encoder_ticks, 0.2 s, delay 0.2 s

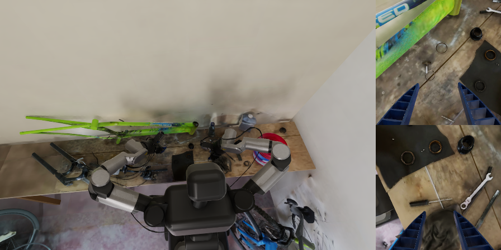R joints 73 -139 -86 -125 76 -56 86, 329 -131 127, 11 28 -95, 93 -37 0, 45. L joints 57 127 55 -118 -73 -29 -85, 429 203 146, 42 -41 -81, -70 -71 -1, 63. Camera -99 45 1293, 51 -3 -86, -9 -100 -2
2876,462,1069,629,2912,1411,3024,45,2702,3498,2676,701,1213,1721,1086,63

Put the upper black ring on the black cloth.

2875,462,1069,629,2912,1411,3023,45,2857,3786,2745,947,1333,1757,1185,53
